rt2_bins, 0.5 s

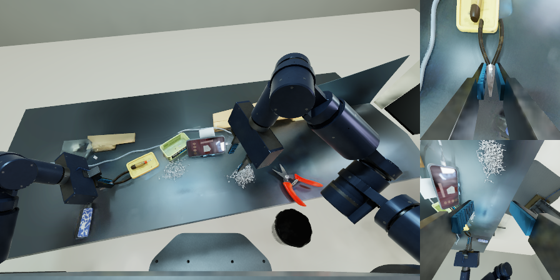R 432 -79 184, -10 24 -97, -92 -40 -1, 55. L 411 362 35, 20 -37 -91, -84 -55 4, 13. Base. Head 0 57. Camera 157 -1 720, 54 0 -84, 0 -100 0

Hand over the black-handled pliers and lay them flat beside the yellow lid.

0 128 128 128 128 128 129 106 133 160 129 130 118 134 255 128 128 128 128 128
